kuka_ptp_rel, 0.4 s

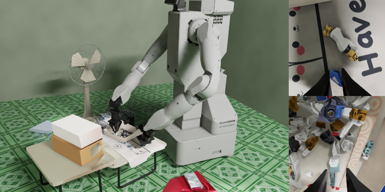R joints -38 -15 69 60 47 1 69, 560 5 43, 0 1 -100, 70 71 1, 26. L joints 40 51 -91 -79 32 6 33, 427 203 17, 0 -57 -82, -97 -19 13, 18. Camera 958 1705 940, -32 -88 -34, -94 34 0

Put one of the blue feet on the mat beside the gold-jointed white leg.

R: PTP_REL {A1 0.07, A2 0.56, A3 0.18, A4 -1.90, A5 0.16, A6 0.70, A7 -1.21}
R: GRIP(26.7)
L: PTP_REL {A1 -0.04, A2 -0.19, A3 0.02, A4 0.38, A5 -0.01, A6 -0.39, A7 0.07}
L: GRIP(16.4)
